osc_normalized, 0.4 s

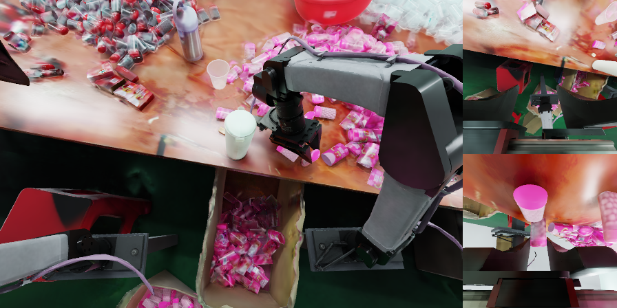R 229 -220 59, -32 -37 -87, 77 -63 -1, 36. L 276 356 310, 48 -2 -88, -3 -100 1, 87. Camera 52 1 558, 34 -2 -94, -3 -100 1

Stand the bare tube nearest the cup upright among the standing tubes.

[-0.010, -0.006, -0.064, -0.045, 0.059, 0.000, 0.42, 0.000, 0.000, 0.000, 0.000, 0.000, 0.000, -1.00]
